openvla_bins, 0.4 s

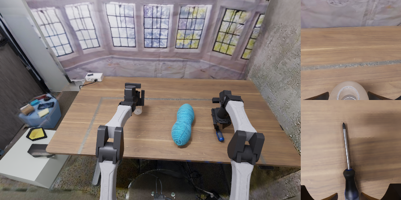R 422 169 913, 12 53 84, 99 1 -14, 44. L -94 6 1008, 12 -30 95, 99 7 -10, 74. Camera 842, -2 -69 -72

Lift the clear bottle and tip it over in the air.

122 104 91 156 105 177 255 128 128 129 128 128 128 136
